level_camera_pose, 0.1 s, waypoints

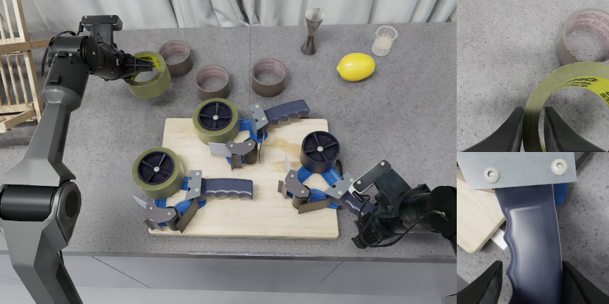R 218 665 211, -22 94 27, 81 2 58, 42. L -273 610 550, 5 82 57, 100 0 -8, 15. Camera 722, -6 88 47, 100 7 0
R554666303478594527581502558042 L432653387505582557600500492015

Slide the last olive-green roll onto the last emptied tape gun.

R554666303478594526582503558025 L446644381512581557598499481000
